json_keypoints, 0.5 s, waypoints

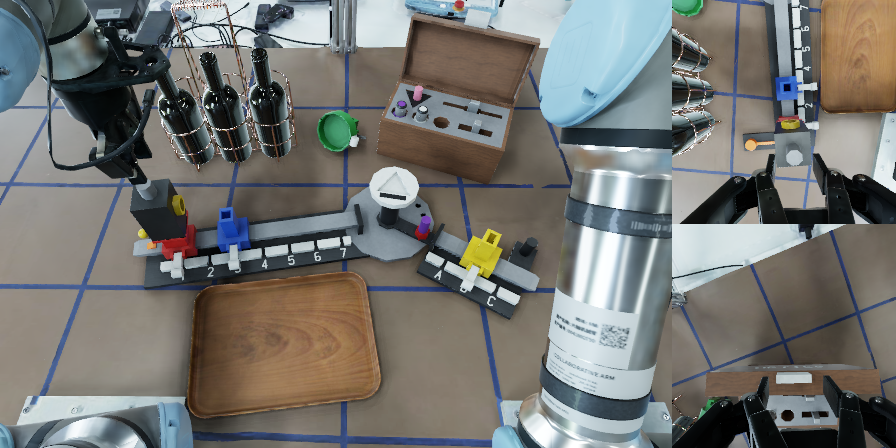R 788 -263 272, 0 0 -100, -34 -94 0, 62. L 394 296 248, 0 0 -100, -99 -11 0, 44. Camera 4 6 702, 54 1 -84, 1 -100 -1
{"right": {"points": [788.2, -263.3, 391.9, 802.2, -224.4, 272.0, 774.1, -301.6, 271.8]}, "left": {"points": [393.5, 295.6, 367.6, 361.6, 292.1, 247.6, 425.6, 299.4, 247.7]}}

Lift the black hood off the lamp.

{"right": {"points": [787.5, -262.4, 395.0, 801.6, -223.9, 275.0, 773.5, -300.9, 275.0]}, "left": {"points": [389.4, 307.0, 366.6, 358.0, 301.8, 246.5, 420.9, 312.5, 246.6]}}
